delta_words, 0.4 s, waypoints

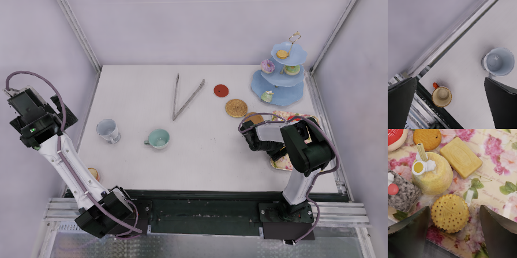R 354 918 438, 85 47 24, 29 -2 -96, 61. L -474 639 388, -56 63 55, 70 1 71, 86. Camera 941, -2 86 50, 100 2 0

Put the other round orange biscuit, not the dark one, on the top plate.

R left 4 up 11 away 2 tipleft 2 close 38 L right 0 tipaway 0 open 1
